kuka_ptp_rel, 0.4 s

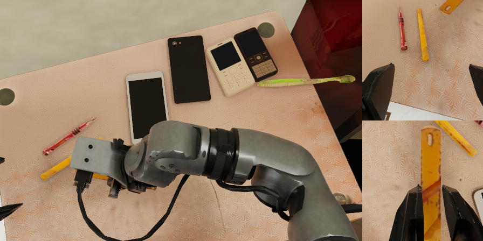R joints -68 -16 54 6 69 72 -13, 259 68 59, 17 42 -89, 92 -40 -1, 21. L joints -45 64 -56 61 -53 -32 -82, 280 240 71, 22 -78 -59, -96 -28 2, 79. Camera 98 -10 735, 32 -7 -94, -22 -98 0

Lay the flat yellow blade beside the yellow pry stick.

R: PTP_REL {A1 -7.38, A2 8.60, A3 11.66, A4 16.13, A5 -11.40, A6 -13.00, A7 19.84}
R: GRIP(10.7)
L: GRIP(79.8)
